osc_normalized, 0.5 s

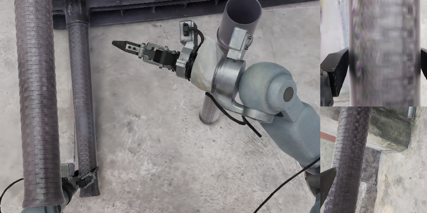R 502 106 735, 47 86 -19, 29 -36 -89, 101. L 398 294 51, 56 -37 -74, -7 -91 40, 67. Camera 110 67 1452, 34 -3 -94, -9 -100 0

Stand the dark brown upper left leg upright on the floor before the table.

[0.198, 0.557, 0.237, 0.002, 0.319, 0.148, -0.99, 0.000, 0.000, 0.000, 0.000, 0.000, 0.000, 0.48]
